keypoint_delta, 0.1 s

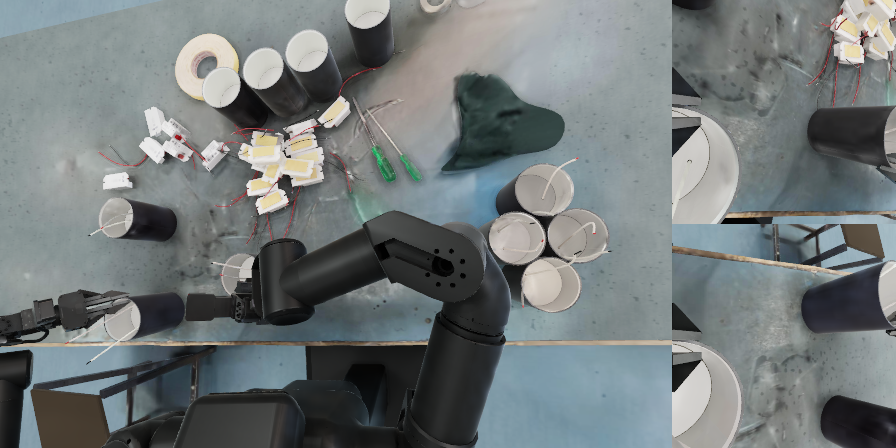R -383 749 -80, -63 77 2, 3 1 100, 10. L -694 746 -94, 61 76 20, 31 0 -95, 9. Camera 909, -21 97 10, 98 21 0

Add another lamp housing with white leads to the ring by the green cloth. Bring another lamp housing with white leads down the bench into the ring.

R500481501498498510498498491 L500483499497500511503500493
